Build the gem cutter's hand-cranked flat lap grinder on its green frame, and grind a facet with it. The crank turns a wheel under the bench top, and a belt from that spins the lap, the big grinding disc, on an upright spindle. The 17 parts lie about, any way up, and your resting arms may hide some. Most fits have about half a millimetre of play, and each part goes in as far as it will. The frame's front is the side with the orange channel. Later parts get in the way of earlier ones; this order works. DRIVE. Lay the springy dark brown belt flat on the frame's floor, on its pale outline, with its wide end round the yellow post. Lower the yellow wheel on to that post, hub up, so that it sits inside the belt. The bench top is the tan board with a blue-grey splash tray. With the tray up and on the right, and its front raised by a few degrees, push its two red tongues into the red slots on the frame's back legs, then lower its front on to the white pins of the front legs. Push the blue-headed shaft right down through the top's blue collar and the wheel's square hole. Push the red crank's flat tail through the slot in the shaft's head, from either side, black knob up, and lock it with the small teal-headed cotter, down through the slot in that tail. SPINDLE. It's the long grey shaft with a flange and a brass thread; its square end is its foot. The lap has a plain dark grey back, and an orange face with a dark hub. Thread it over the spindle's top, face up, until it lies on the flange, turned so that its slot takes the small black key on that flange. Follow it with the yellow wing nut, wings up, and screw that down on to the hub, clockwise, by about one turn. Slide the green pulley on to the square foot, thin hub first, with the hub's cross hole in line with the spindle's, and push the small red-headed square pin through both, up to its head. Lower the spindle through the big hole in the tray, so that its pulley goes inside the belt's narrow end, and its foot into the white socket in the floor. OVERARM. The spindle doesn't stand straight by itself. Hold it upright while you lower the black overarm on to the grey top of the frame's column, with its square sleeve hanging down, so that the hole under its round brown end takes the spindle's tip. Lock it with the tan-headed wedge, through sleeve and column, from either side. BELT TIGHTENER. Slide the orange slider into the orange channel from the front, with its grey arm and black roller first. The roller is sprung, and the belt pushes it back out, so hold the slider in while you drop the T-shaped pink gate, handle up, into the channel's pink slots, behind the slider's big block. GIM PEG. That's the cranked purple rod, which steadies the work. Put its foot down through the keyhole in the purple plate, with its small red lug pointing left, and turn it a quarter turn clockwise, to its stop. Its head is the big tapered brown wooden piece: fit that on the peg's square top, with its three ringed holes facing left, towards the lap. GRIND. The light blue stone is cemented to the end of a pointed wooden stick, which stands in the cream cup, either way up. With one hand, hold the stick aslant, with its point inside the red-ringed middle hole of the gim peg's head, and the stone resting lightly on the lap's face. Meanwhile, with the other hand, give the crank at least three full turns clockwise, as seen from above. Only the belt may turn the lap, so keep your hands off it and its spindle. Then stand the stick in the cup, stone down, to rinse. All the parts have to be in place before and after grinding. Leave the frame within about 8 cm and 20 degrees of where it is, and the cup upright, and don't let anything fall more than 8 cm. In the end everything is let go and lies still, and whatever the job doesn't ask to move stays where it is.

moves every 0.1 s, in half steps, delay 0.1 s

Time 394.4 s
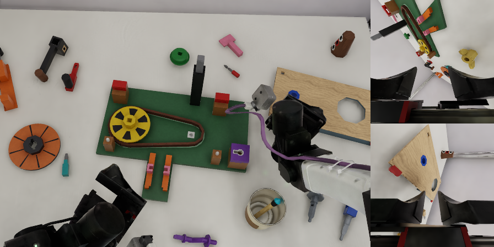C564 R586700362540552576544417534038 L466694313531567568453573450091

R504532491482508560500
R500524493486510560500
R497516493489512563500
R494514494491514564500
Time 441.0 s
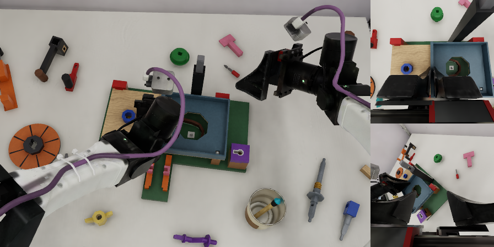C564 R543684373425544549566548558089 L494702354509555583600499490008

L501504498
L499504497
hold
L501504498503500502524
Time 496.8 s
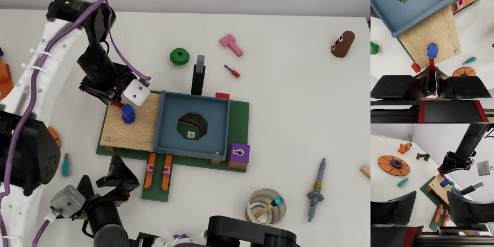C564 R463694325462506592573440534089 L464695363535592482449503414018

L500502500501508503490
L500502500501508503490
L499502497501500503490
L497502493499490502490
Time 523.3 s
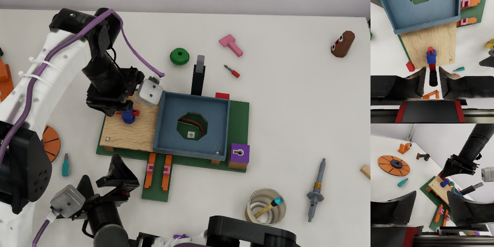C564 R463694325462506592573440534089 L466694358535593491474501403038

L483498496498498506500
L491498496
L492498497
L492498497
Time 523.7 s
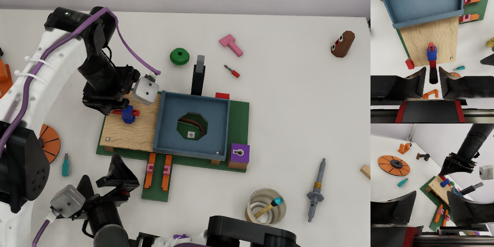C564 R463694325462506592573440534089 L464694359535593492475501403038

L492498497
L492498497
L493496496
L495496497
L498496499
hold
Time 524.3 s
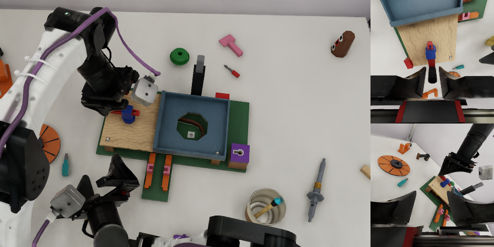C564 R463694325462506592573440534089 L463694358533594491475499403038

L501496503
L502496504
L502498504
hold
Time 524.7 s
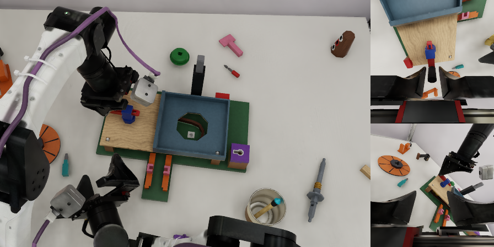C564 R463694325462506592573440534090 L463694358533594491475499403038

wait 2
R521498487 L480492501
R543498476 L459482504
R565500467 L440472503
R575488459 L431464502
R550462468503500514500 L441460494501490503500
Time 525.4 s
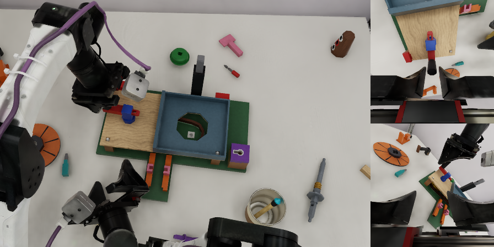C564 R470699323462509592569436534090 L457692360533594492479500402038

R528458480503500514500 L453456483500478507500
R508462491504500512500 L466456475501464510500
R508468496503502509500 L471450471502454511500
R508470496502502508500 L473446468502448511500
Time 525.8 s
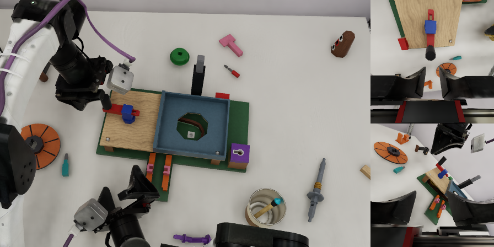C564 R473697320461507592571438534090 L450689358530595494491496400038

R508472496501502506500 L473448468505444511500
R506476494 L474460471503442509500
R503480495 L475472469502440508500
R502492497 L476476474504440508500
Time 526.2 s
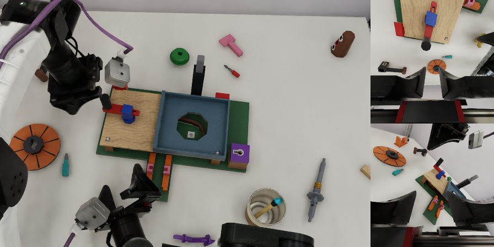C564 R474694320462505592573440533090 L446684352525597499517494402038

L478478476506440509500
R500508500 L479480477509440508500
R500506500 L483482479510440507500
R499504502 L483486479511440505500
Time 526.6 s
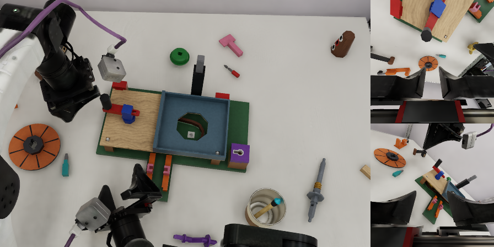C564 R474693320462505592573440533090 L444683347520598502543494410038

R499506502 L484490480511440505500
R499504502 L485496483511438505500
R499504502 L487498484514438504500
R497504501 L488502485514438504500
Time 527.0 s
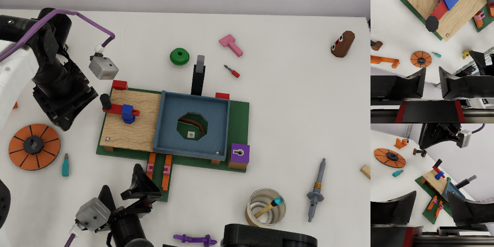C564 R474693320462505592573440533090 L443684343515599506563495422038

R499504502 L488504485515438503500
R499504502 L490508486518438502500
R500504500 L489512488518438502500
R500504500 L489518488518438502500
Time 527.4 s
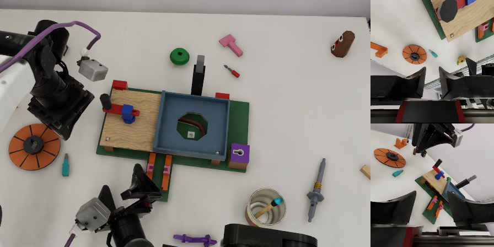C564 R474693320462505592573440533090 L442687337510599510582498442038

R500504500 L491520492519438501500
R500504500 L491526492521438502500
R500504500 L491530492522438500500
L492534494522440500500
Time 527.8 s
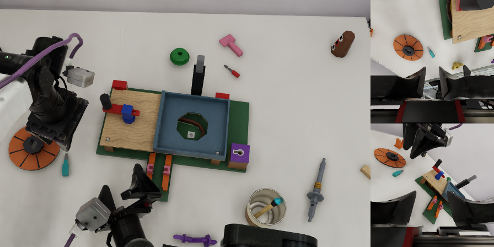C564 R474693320462505592573440533090 L442693332505599513594500467038

L493532500524444499500
L494524508523454498500
L494520513522462500500
L496516517522470500500
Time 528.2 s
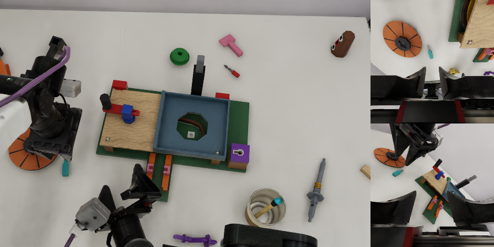C564 R474693320462506592573440533090 L442699329500599517600501492038

L496516514519476501500
L495514511519480501500
L495510511519482501500
L495508511519484501500
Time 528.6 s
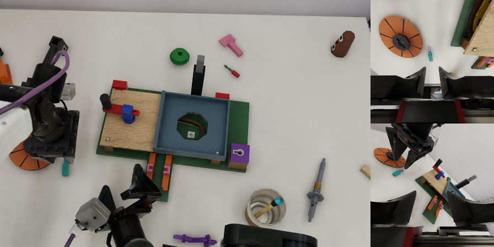C564 R474693320462506592573440533090 L442703328499598519600501501038

L493508510517484499500
L494506513516486501500
L494502513516490501500
L494496513515494503500
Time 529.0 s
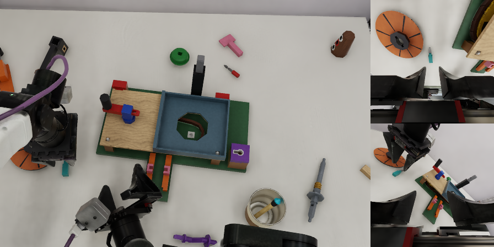C564 R474693320462506592573440533090 L442705328498598520600501507038

L495494511513496502500
L495492511513496502500
L496492509513496502500
L496492509511498502500
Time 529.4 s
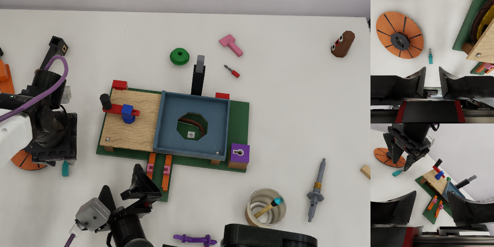C564 R474693320462506592573440533090 L442706329497597523600501509038

L497494508508498503500
L498500506
hold
L501504498
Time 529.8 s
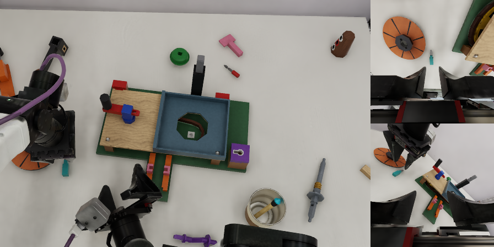C564 R474693320462506592573440533090 L441705330496596527599502510038

L502502497
L502502497
L502502497
L501502496
L501502496
hold
L499520502497502498495
L497536505497502498495
L497544508
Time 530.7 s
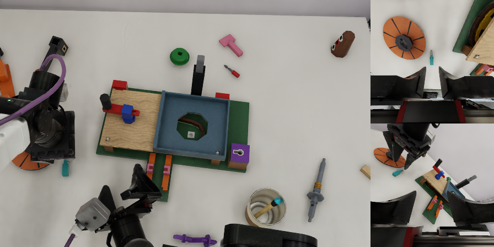C564 R474694320462506592573440533090 L441706330496596527599502510034

L499548512
L499544516
L501538517
L500528514
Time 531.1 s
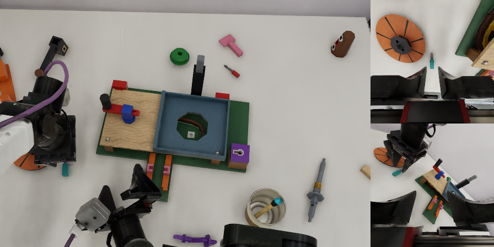C564 R474694320462506592573440533090 L441711330495596526599502511034

L499526512
L499526512
L498528511
L499532509
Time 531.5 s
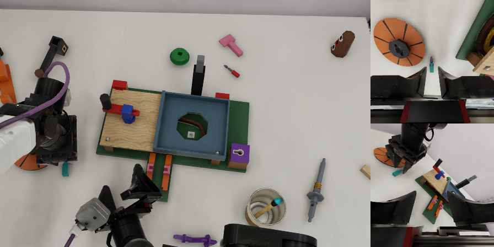C564 R474694320462506592573440533090 L441713332495596527599502511034

L498528506
L500522507
L499516504
L499512504
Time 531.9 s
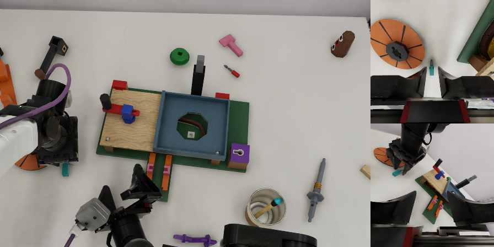C564 R474694320462506592573440533090 L441716332495596527599502511034

L499512502
L499512502497504498500
L500510500497504498500
L502508501
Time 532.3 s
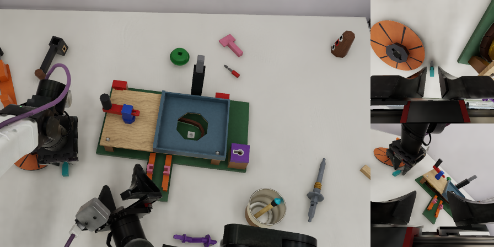C564 R474694320462506592573440533090 L440716332495596526599502511034

hold
hold
hold
hold
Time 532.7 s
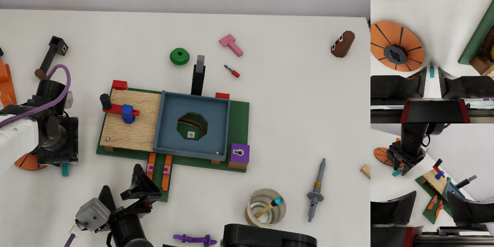C564 R474694320462506592573440533090 L440717332497597526600501509034

hold
hold
L500498500500500500467
L500498500500498500467
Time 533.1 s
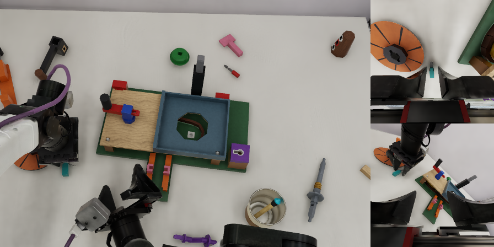C564 R474694320462506592573440533090 L441717332497597526600501509028

L500498500500498500478
L499498502500498500490
L500498500500498500490
L500498500500498500490
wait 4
R486492474501488503500 L509478501499502497490
R470484448499476504500 L518460502501504496490
R463478430498468506500 L524446504502506494490
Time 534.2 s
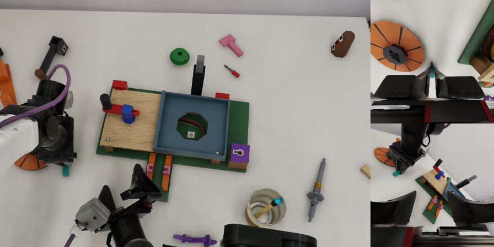C564 R474694318461506592572440535090 L441716332497597525600501509012

R457472413500460507500 L546432507504512486490
R459464410498460511500 L564424502504516479490
R461452411497460515500 L579416500505522474490
R462446410496460517500 L587410496507524471490
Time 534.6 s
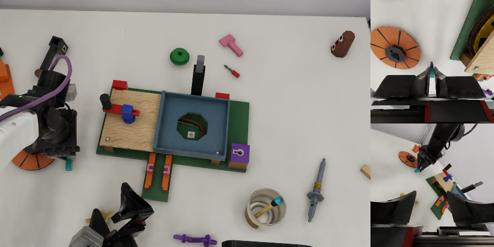C564 R467695306445507583563439547090 L446709334504597526600495504012

R467446406496458517500 L587410488507524471490
R470452405496458514500 L586414483506524470490
R475454404496458514500 L585412477506526470490
R477454401494458513500 L586412476504526469490
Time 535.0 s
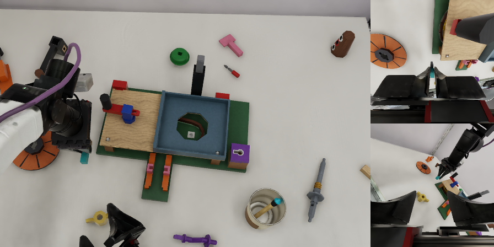C564 R462691292430506571555441559090 L457699334518595527598483494012

R482456401494458513500 L584412472504526469490
R484456398494458513460 L585412466504528469490
R490456397495458511460 L584410460504528469490
R493458399493460510460 L581412458504528469490
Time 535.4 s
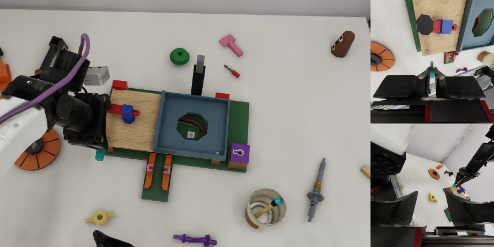C564 R460689280419506559545442568067 L466691332531592525595473485012

R498458395493458510484 L580414452505530467490
R502456396493458510488 L577416450503530466490
R506458398493458510495 L576420447503530466490
R509460396492458509500 L574426446503530466490
